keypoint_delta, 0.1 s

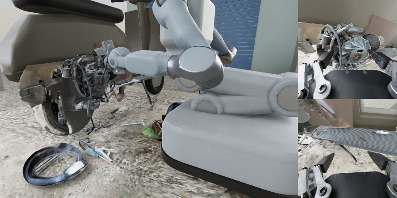R 66 180 1547, -81 58 12, 16 2 99, 101. L -297 79 962, -62 17 76, 74 -20 65, 101. Camera 551, 0 26 96, 100 1 0

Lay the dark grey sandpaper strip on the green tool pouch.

R497501499506501545498499467 L500500500503499503497501497
